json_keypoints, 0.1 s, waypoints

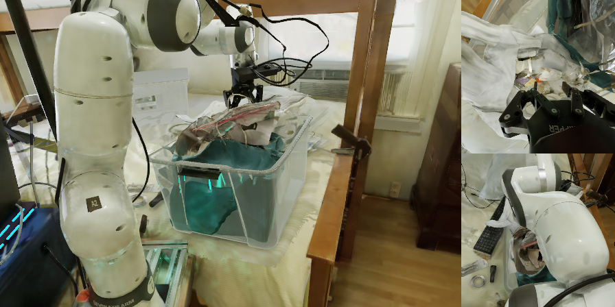R 560 -267 310, 2 -2 -100, -44 90 -3, 62. Camera -411 -270 657, 89 6 -46, 3 -100 -6
{"arm": {"points": [557.7, -264.9, 429.9, 578.3, -304.1, 311.1, 542.1, -230.6, 308.8]}}

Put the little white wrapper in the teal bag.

{"arm": {"points": [547.7, -262.8, 431.7, 568.6, -302.3, 312.9, 531.0, -229.0, 310.5]}}
